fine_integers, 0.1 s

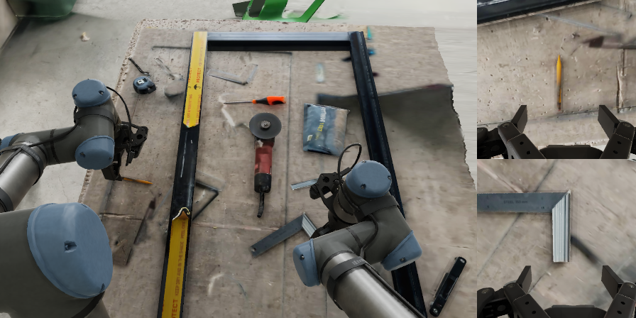R 452 -250 94, 3 2 -100, 59 -81 0, 87. L 625 327 87, 0 0 -100, -99 15 0, 87. Camera 75 -35 1014, 54 4 -84, 6 -100 0
45182,-25021,9375,-29768,-9648,-632,8696,62505,32710,8669,-20452,23810,-55,8725

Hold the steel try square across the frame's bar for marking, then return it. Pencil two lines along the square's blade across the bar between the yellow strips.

45084,-25097,8861,-29799,-9709,-482,8743,62505,32711,8669,-20474,23801,-57,8726
